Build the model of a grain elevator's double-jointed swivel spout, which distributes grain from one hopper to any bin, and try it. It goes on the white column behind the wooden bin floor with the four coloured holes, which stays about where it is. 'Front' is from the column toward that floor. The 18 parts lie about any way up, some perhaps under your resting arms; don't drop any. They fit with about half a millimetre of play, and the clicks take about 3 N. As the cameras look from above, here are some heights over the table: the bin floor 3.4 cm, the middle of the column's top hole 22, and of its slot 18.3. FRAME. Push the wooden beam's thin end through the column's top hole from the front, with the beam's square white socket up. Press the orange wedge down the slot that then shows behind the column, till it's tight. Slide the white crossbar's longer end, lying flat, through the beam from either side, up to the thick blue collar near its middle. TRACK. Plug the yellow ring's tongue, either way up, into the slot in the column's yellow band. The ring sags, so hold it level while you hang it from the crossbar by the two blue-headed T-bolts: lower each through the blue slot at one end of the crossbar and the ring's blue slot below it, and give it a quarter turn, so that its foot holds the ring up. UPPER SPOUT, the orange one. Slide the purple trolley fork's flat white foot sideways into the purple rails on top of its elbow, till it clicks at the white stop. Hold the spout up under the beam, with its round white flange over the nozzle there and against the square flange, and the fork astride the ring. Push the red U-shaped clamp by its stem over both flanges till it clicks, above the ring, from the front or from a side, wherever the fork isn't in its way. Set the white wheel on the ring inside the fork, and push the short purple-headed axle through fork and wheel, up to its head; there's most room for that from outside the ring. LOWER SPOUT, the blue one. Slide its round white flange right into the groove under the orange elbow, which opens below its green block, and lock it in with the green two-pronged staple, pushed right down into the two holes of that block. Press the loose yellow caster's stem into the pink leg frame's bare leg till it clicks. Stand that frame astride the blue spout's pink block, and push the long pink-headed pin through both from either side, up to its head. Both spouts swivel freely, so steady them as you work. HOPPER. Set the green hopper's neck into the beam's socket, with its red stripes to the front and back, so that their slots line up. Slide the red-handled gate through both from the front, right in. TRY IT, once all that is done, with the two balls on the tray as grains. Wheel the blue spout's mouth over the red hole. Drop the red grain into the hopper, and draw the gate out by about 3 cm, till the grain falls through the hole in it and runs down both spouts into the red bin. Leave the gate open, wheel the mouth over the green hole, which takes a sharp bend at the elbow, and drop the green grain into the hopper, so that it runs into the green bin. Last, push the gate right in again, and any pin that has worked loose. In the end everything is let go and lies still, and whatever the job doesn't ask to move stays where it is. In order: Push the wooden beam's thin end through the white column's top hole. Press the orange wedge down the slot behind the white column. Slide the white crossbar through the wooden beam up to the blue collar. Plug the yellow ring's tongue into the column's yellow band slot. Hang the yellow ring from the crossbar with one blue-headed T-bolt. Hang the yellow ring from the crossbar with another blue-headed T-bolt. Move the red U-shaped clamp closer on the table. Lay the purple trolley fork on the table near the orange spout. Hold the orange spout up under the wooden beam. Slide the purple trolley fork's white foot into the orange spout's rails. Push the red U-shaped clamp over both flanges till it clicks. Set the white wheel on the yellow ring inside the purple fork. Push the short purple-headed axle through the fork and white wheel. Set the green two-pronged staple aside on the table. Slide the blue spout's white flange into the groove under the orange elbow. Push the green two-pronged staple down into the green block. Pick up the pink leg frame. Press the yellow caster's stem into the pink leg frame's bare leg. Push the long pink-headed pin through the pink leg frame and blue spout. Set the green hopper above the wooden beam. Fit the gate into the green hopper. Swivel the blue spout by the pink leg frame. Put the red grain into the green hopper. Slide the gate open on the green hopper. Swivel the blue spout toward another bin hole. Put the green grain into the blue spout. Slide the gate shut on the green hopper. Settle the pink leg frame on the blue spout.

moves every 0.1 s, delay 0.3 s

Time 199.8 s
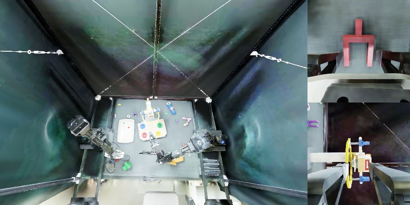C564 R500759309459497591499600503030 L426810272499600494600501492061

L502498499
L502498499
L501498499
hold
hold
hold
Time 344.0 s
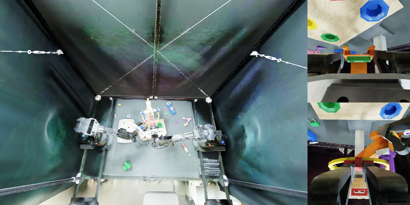C564 R504759326485568572598500521009 L487781333545568557578501437047

R498499507
R498499507
R498499507
R498499508
R498499509
R498499510
R498499510
R499499509
R499499506
R499499507
R499499506
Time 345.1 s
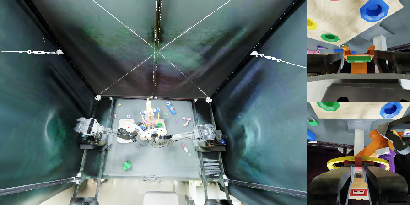C564 R504759327484568571598499522009 L487781333545568557578501437047

R499499506
R499499505
R499499505
R500499505
R499498505
R499499504
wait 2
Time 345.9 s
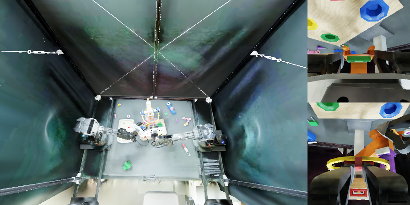C564 R504759328485569571598500521009 L487781333546568557578501437047

hold
hold
R500499498
hold
R500498498
R500499499
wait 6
R499500500
R499500502
R498500504
R498499505
R498499508
R498500509
R498501507
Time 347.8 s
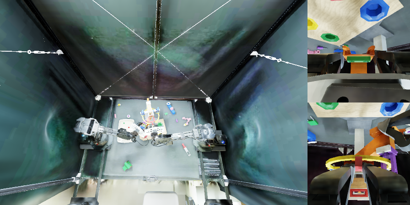C564 R503759330485569571598500520009 L487781333546568557578501437047

R498500507
R498500510
R499500509
R499500511
R500500500
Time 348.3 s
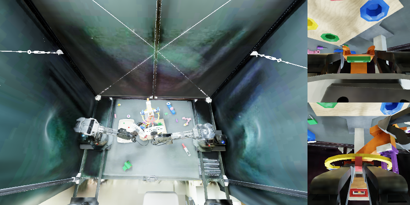C564 R503759331485569571598500520009 L487781333546568557578501437047

R500500500
hold
hold
hold
R499500501500499501492
hold
hold
R499500504
R499500506
R500500500
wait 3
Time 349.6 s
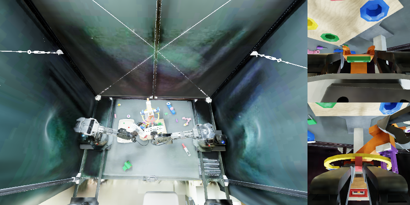C564 R503759331485569571598501521009 L487781333545568557578501437047

R500499501500502500492
R501499500501503500492
R501499500500501500492
R501500500500499500492
R501500503
R501500506
R501500505
R500499508
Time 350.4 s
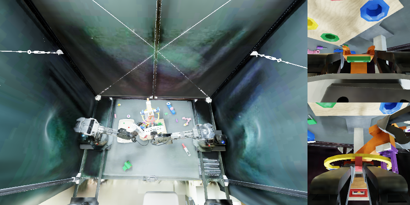C564 R503759331484569571598501521009 L487781333545568557578501437047

R500500510
R500499510
R500499508
R500499508 L501500498
R500499507 L501500498
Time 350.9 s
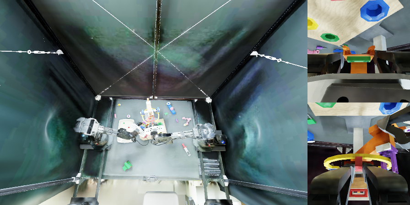C564 R503759331484569571598501521009 L487781333545568558578501438047

R500499507 L501500498
R500499507 L501500498
R500499507
R501499508 L501500498
R500499507 L501501498
R500500507
R500499507
R501499504500502500492 L501500498
R501499501500504500492
R501499501501504500492
R501500501500501500492
R502499501500499500492
R501499504
R501499506
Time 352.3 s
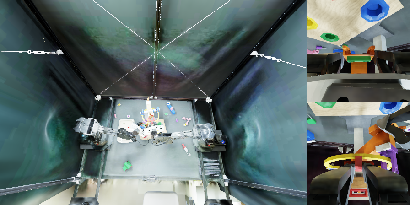C564 R503759332485569571598501520009 L487781333545568558578501438047

R501500507
R500499508
R500500511
R500500511
R500499510
R500499511
R501500510
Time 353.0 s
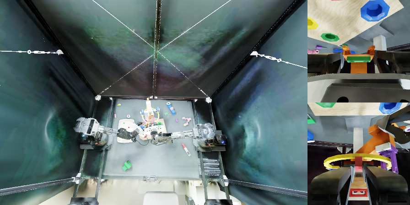C564 R503759332484569571598501521009 L487781333545568558578501438047

R500499510
R500499510
R501500510
R501499510
R500499510
R500499510
R500499508
R501499505
R501499504500500500492
R501499502
R501499499
R502499497
R502499496
R502499493
R503499491
R503499489
R503499488
R504499486
R504499484
R504500482
R503499484
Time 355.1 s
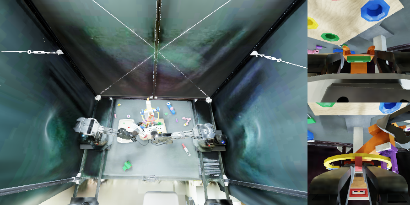C564 R503759332484568571598502521009 L487781333545568558578501438047

R503500485
R503499487
R502500488
R502499491
R503499492
